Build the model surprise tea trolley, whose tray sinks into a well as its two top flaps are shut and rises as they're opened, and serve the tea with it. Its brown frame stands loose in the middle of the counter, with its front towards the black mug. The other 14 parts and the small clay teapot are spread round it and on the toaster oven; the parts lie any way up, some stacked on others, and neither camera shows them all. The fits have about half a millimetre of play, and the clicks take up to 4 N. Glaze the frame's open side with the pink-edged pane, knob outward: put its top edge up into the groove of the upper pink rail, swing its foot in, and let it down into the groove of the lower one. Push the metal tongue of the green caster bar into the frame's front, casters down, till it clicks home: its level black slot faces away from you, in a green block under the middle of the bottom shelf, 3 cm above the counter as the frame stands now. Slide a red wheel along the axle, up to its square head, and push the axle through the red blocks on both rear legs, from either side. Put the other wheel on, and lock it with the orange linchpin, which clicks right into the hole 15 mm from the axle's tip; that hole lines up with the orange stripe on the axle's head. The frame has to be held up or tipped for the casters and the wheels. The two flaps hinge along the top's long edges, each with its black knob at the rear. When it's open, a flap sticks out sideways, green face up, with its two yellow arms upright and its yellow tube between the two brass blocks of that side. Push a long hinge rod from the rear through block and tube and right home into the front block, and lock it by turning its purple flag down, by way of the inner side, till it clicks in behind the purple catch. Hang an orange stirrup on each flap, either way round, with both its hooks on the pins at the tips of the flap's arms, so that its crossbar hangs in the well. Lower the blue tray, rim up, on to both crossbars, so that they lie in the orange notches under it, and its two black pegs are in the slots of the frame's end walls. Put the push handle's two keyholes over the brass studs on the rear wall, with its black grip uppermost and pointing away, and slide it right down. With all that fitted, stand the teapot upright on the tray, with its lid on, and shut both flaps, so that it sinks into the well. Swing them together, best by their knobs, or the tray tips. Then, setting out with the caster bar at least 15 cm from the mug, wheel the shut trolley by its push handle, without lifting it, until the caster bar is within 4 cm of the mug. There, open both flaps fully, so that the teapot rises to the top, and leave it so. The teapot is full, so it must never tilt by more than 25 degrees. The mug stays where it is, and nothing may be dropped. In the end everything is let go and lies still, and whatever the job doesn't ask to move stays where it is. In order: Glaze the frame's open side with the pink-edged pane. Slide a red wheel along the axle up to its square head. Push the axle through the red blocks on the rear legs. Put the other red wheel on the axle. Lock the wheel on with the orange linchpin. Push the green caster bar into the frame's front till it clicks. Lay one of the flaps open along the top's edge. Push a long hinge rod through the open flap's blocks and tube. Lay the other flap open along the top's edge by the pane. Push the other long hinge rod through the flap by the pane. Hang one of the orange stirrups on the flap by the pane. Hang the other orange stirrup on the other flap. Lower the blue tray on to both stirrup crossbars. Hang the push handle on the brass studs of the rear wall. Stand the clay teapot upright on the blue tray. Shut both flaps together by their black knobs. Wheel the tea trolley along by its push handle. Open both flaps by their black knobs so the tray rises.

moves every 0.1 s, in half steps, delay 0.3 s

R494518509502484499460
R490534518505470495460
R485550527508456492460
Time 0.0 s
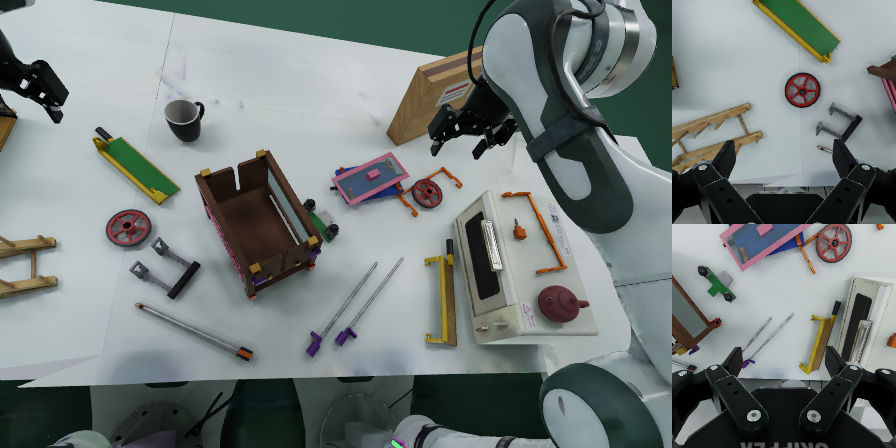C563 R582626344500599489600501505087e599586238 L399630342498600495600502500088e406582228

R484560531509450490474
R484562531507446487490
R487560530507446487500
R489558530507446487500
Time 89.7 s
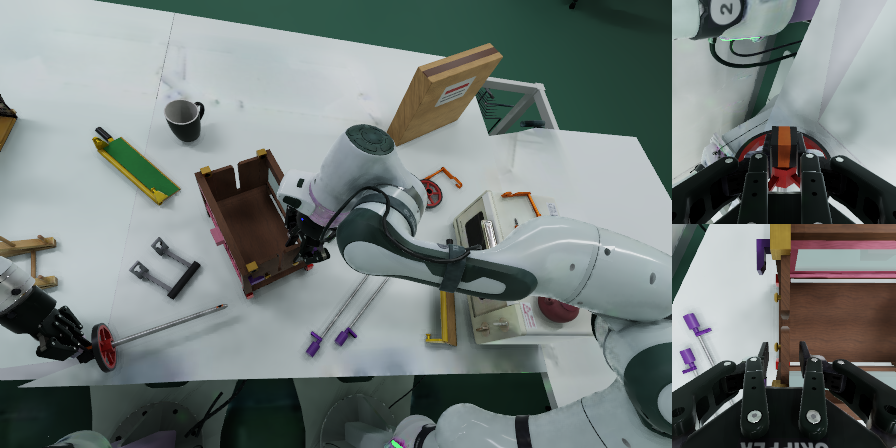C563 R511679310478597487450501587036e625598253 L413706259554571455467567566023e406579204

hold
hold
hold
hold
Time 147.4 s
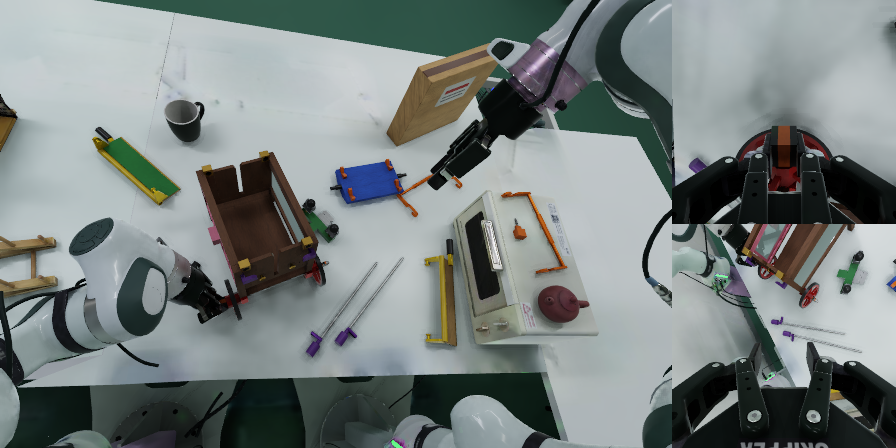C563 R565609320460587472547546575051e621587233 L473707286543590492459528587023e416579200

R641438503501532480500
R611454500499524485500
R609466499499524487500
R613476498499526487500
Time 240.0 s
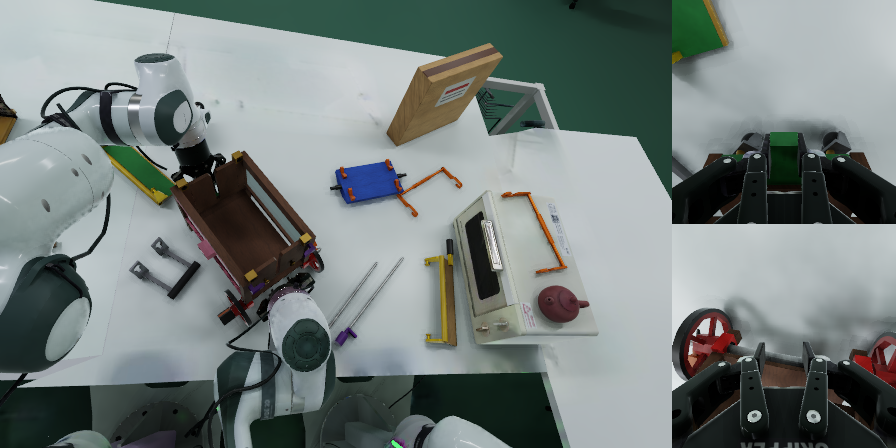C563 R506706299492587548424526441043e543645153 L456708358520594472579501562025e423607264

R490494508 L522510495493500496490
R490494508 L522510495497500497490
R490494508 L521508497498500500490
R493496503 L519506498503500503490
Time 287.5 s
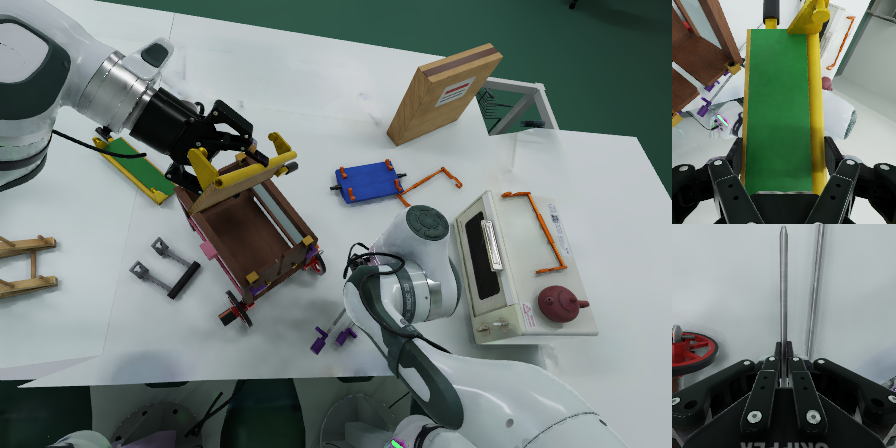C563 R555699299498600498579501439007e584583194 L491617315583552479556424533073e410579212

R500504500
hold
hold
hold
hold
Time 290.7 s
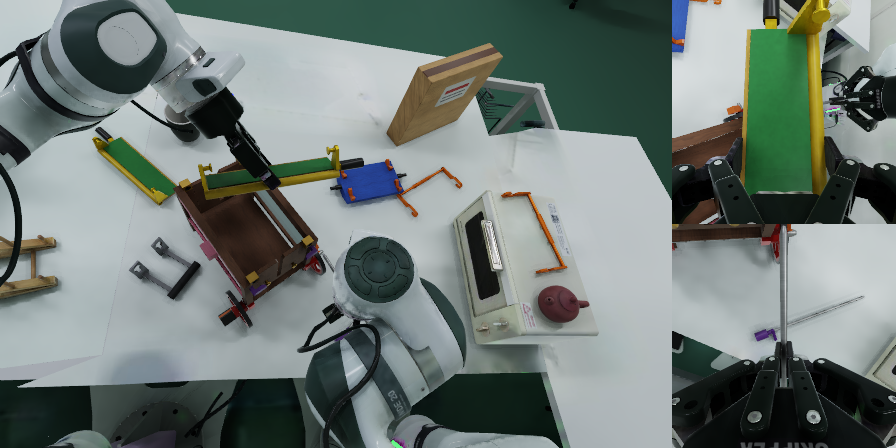C563 R540665282517598514581478555007e593589172 L498634327563571469520446418073e415585235

R498502518503494495493 L513520515529550488490
R501498515505496495493 L515518516528552488490
R501498513507496496493 L515520516528552488490
R502498511505498495493 L514520518526552488490
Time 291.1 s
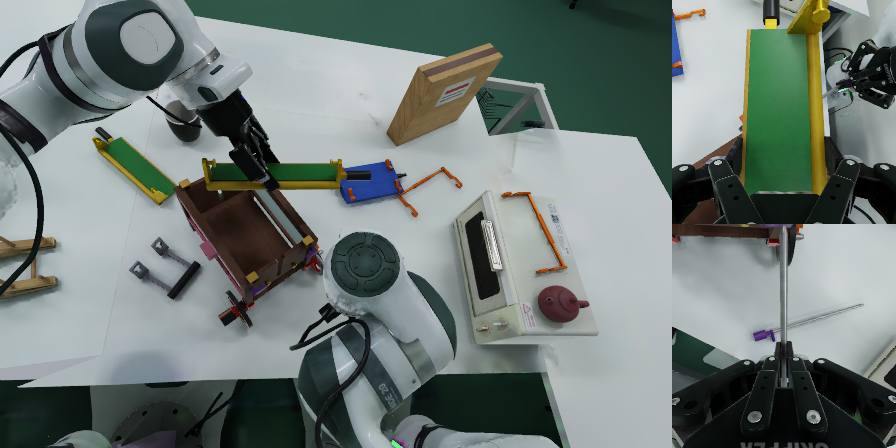C563 R539666283519597513577477560007e593588175 L499637329559574467499460408073e417588240

R500500508 L514520518526552488490
R503500507 L512520517526552488490
R501500504 L513518515524552487490
L513518515524552487490
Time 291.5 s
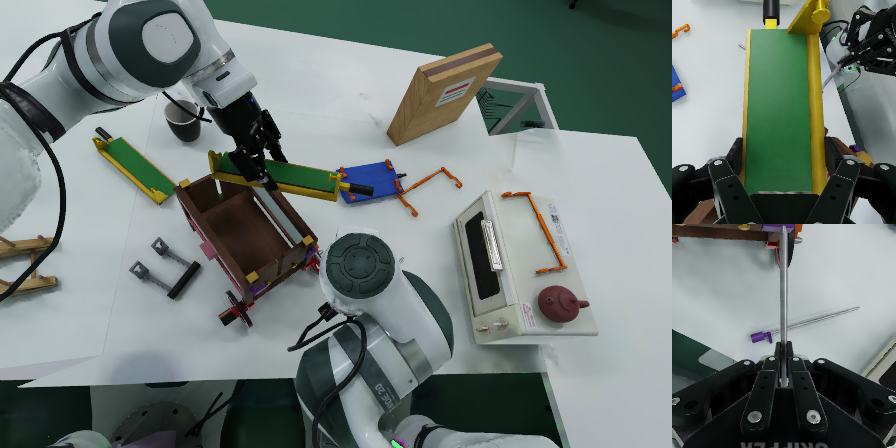C563 R539666284520597515575475561007e593588175 L501640332554577465476474407073e418591245

L515518516524552487490
L515518516522554487490
L515518516522554487490
L514518518520554484490
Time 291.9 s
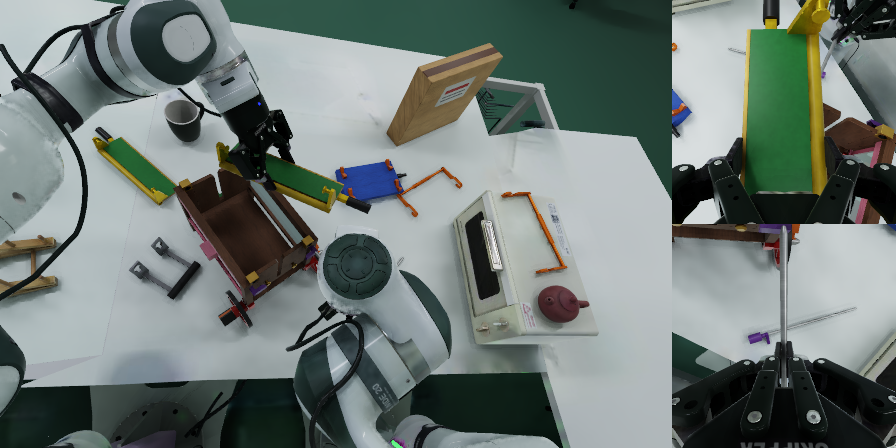C563 R539666285521597515575474561007e592588175 L502644335548580463452489413073e420595251

L512518517520554484490
L509528513513542487490
L508532508508528492490
L505534503504518493490
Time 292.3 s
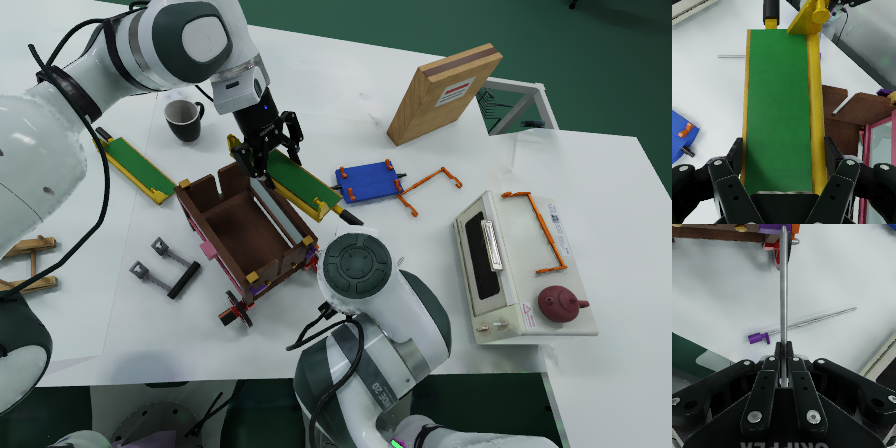C563 R539666285521597515575474561007e592588176 L504647337543582461432500427073e422600256

L504530499501514494490
L504524499503512495490
L504522499503510495490
L505522497503508495490
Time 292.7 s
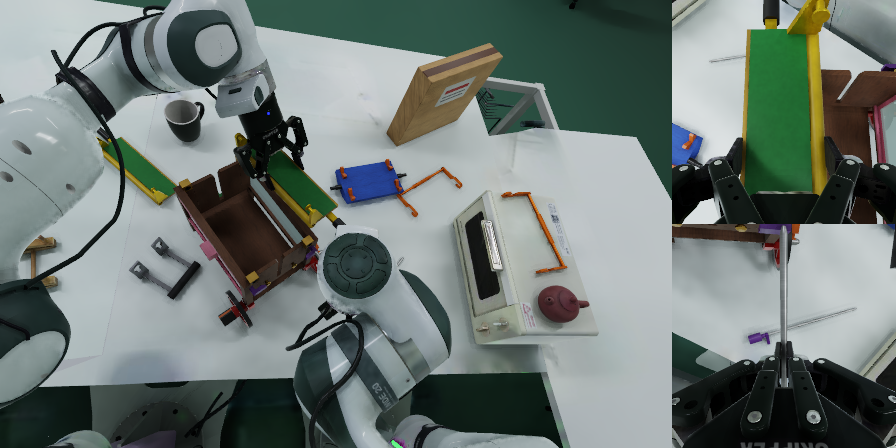C563 R539666285521597515575474561007e592588176 L504652338540582459425504434073e424603260

L507524497503506495490
L507526497503506495490
L505522497503506497490
L505516497503506497490
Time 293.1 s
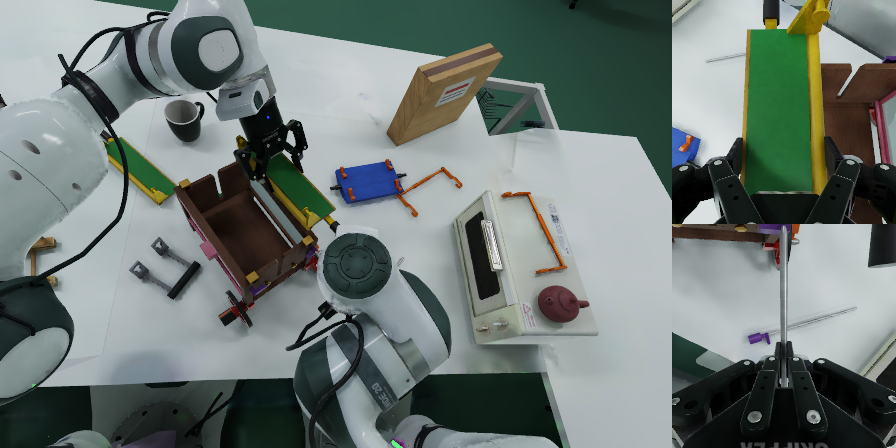C563 R539666285521597515575474560007e592588176 L504654338540582459424504435073e424603260

L505510497503506497490
L505506495503506495490
L505506495503506495490
L505506495503504495490
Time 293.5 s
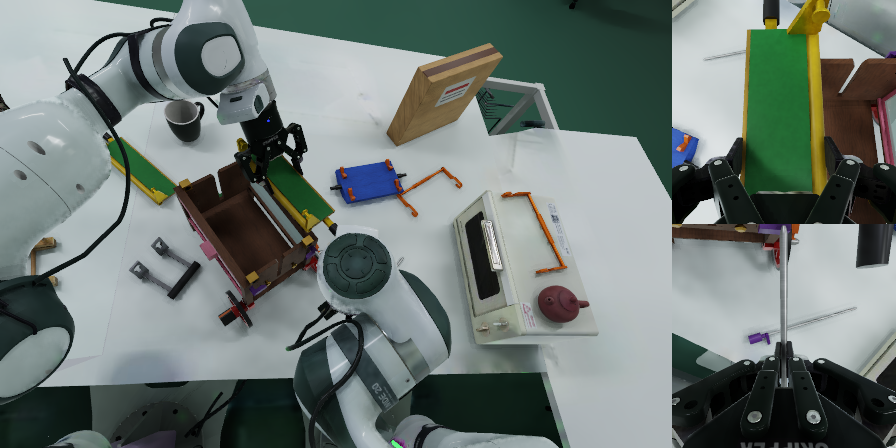C563 R539666285521597515575474560007e592588176 L504656338540582458424504436073e424604260

L503504495
L499502496
L495498497
L495496497
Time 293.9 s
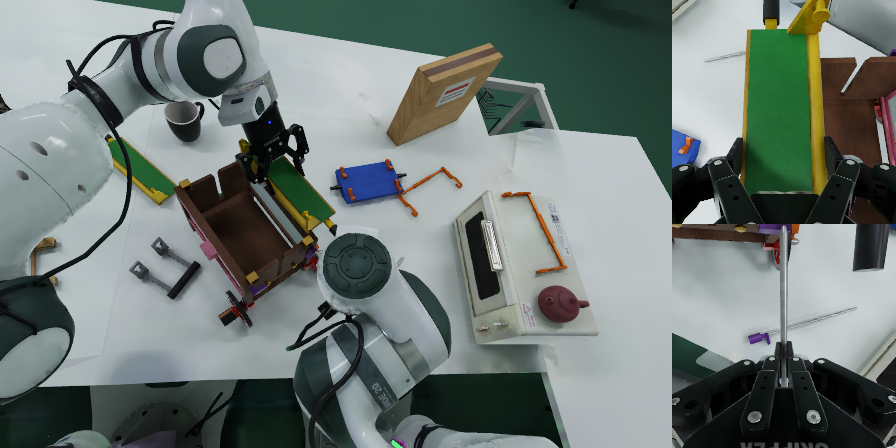C563 R539666285521597515575474560007e592588176 L505657338540582459423506437073e424604260

L495494497
L499496498
L500496498
hold
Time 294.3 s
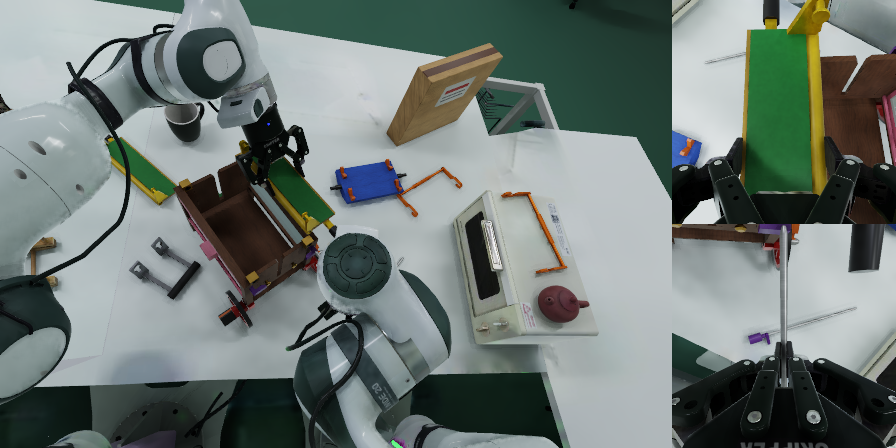C563 R539666285521597515575474560007e592588176 L505658338541581459422507437073e423603260

hold
hold
hold
hold
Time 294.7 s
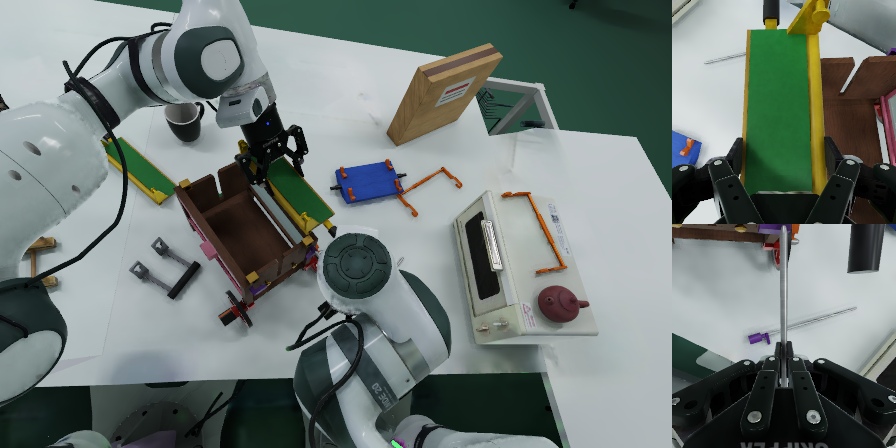C563 R539666285521597515575474560007e592588175 L505657338541582459422507437073e423602259

hold
R500500502511500486493 L501508502
R497500503521500474493 L501516502
R496500507520500476493 L501522502
R498498510514500483493 L502526500
R503496515508500492493 L500524502
R506494520505500495493 L498522501
R506494518 L495514505
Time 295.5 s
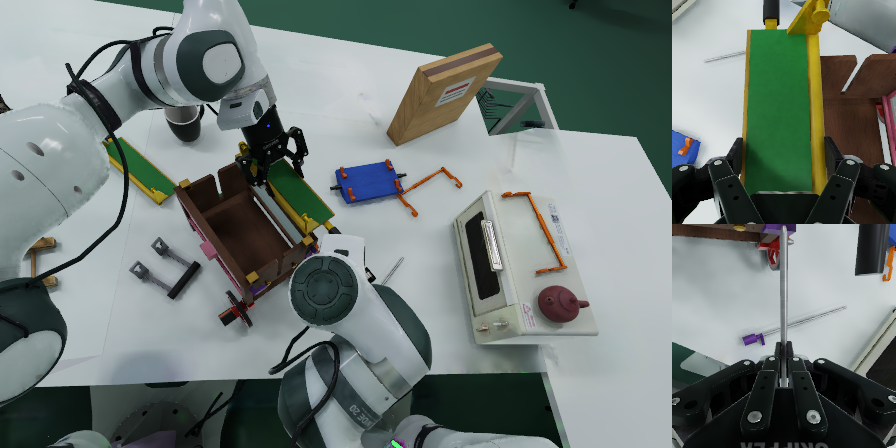C563 R537667283530593523572462558007e591588175 L505659338541582459423507437073e423602259

R505496515 L494510509
R505498514 L494506509
R505498512 L493504511
R505498512 L493504511
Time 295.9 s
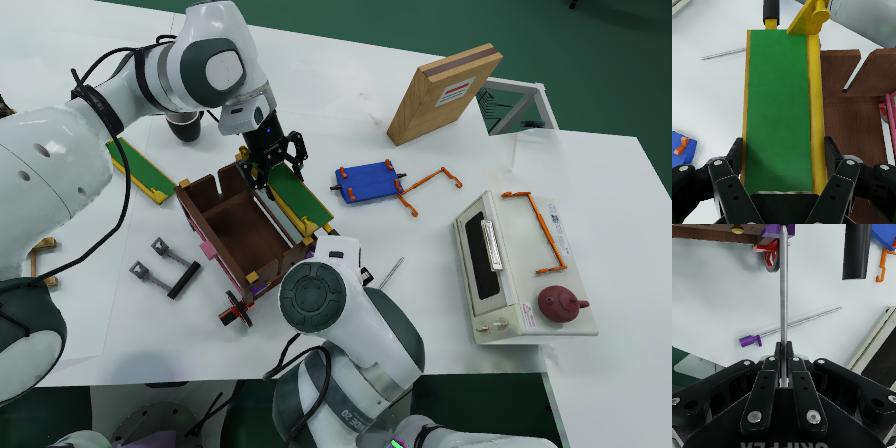C563 R537666284531592523572461558007e590588175 L505661338541582459423507437073e423602259

R504498509 L493504511
R503498507 L493506511
R499500506 L495508511
R499500504 L495510511
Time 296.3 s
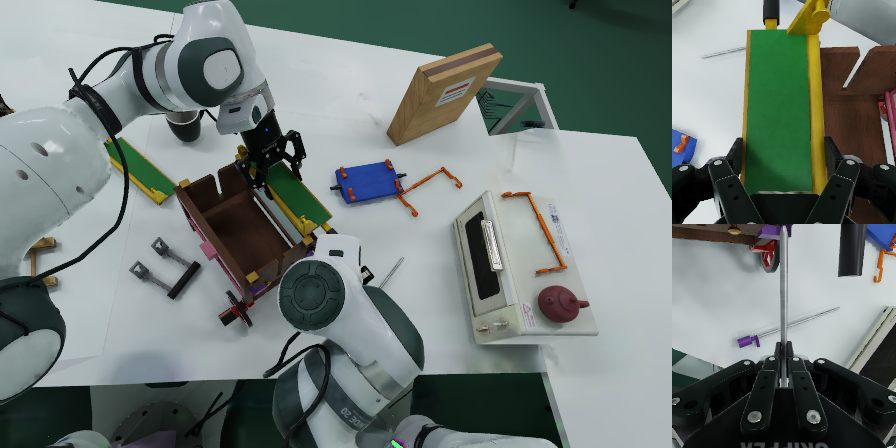C563 R538666285532592524571460558007e590588175 L504661338541582459423507436073e423602260

L498514510501502502490
L498516510503502503490
L498516510505502503490
L498518508507502506490
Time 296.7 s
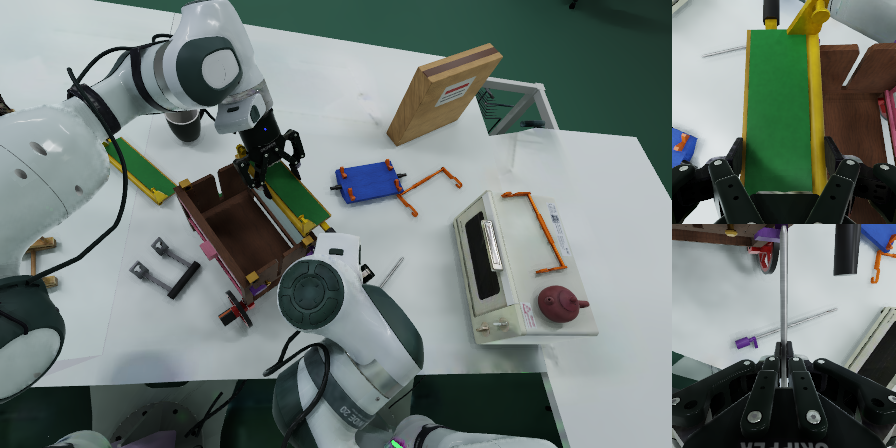C563 R538666286532591525571459557007e589588175 L504662339541582459423507436073e422603260

L499518506509502506490
L499520506510502509490
L497518503510502509490
L494512501509502506490
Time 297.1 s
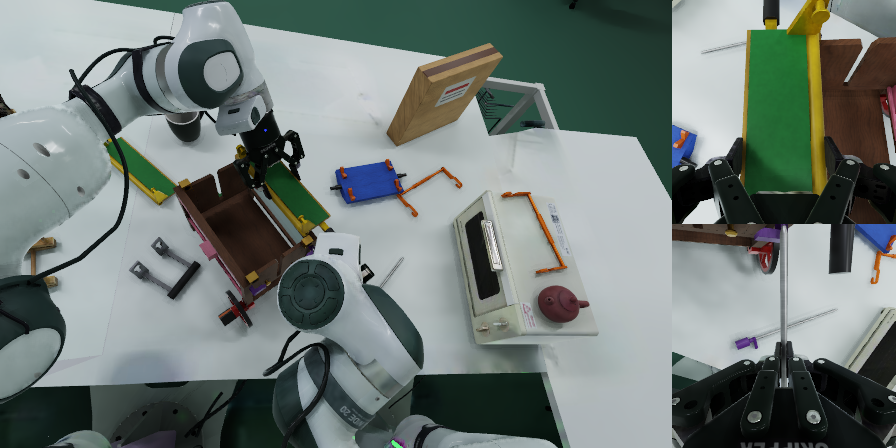C563 R538666286532591525571459557007e589588175 L504663340540583461423507436073e422603260

L494506501505502505490
L492506500503502505490
L494506501
L494506501
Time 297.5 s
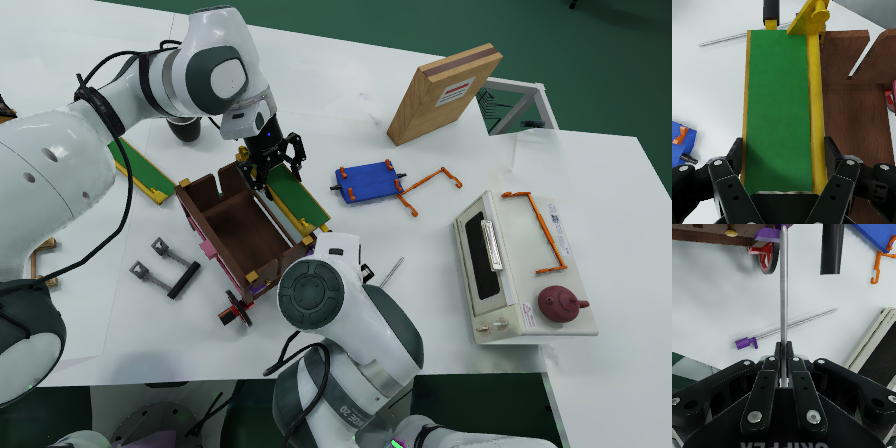C563 R538666286532591525571459557007e589588175 L504665340538585463423508437073e423602259

L494504501
L494504501
L496504501
L498502501
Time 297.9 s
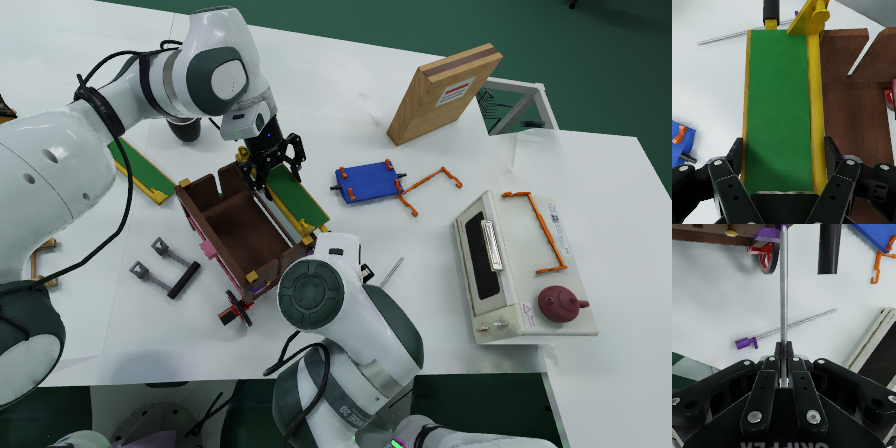C563 R538666286532591525571459557007e589588175 L504665340538585463423507437073e423602259

hold
hold
hold
hold
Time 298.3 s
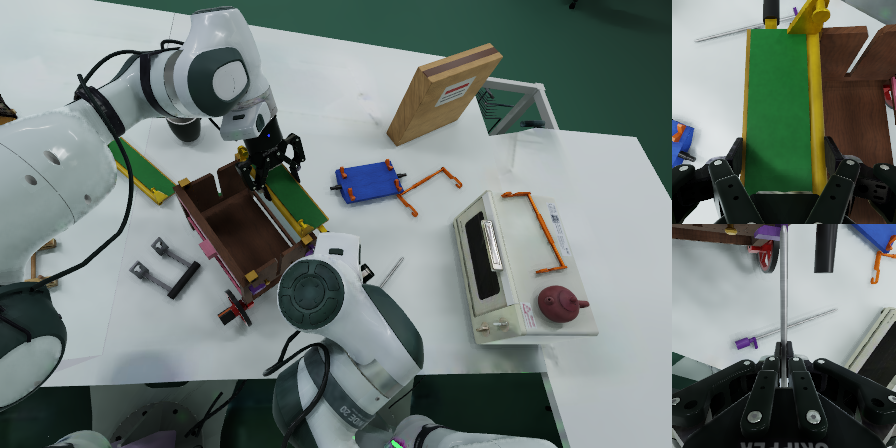C563 R538666286532591525571459557007e589588175 L503666340536586464422507438073e424602258

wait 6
R497500503
R492500508 L500498498
R489498512502500499493 L500498498496500499490
R491498512
R492496508
R492496506 L502496499
R493494504 L502494500
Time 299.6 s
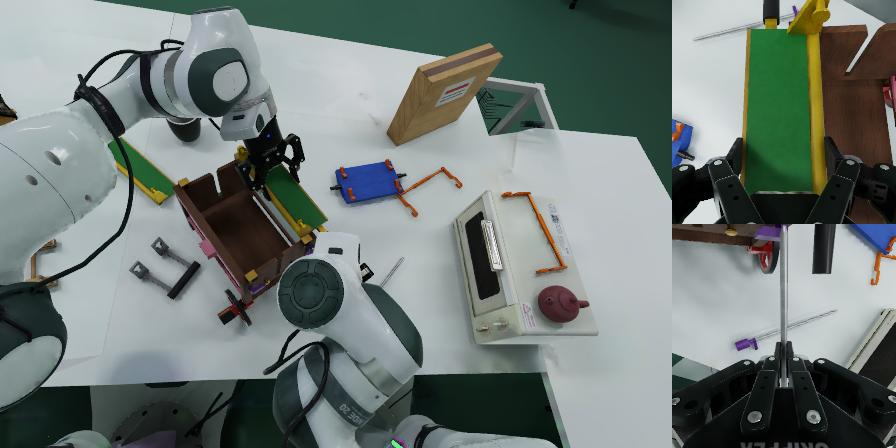C563 R537666287532591525571459557007e589588176 L503666340536586464422506438073e424602258

R493494504 L502494500
R493494503 L504496501
R493494503 L504498501
R496496501 L504498501
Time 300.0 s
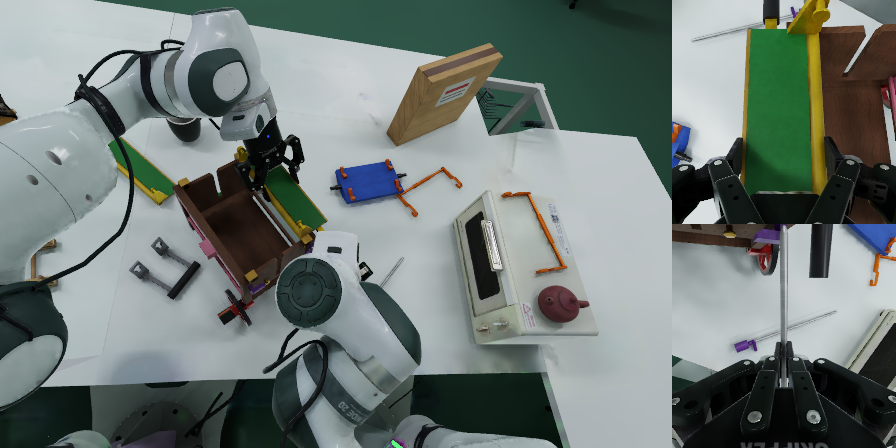C563 R537667287532591525571459557007e589588176 L503666340536586463422506438073e424602259

hold
hold
R503500497
R503500497
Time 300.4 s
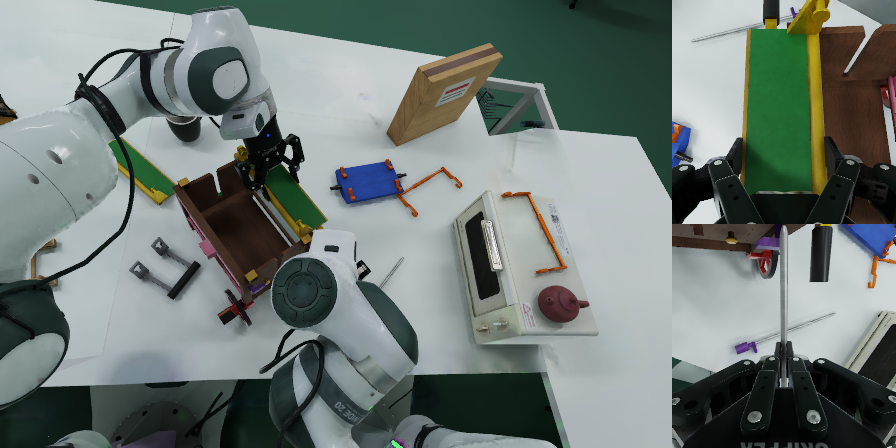C563 R536666288532591526571458557007e588588177 L503666340536586463422506438073e424602259

R503500497
R503500497
R503500497
hold
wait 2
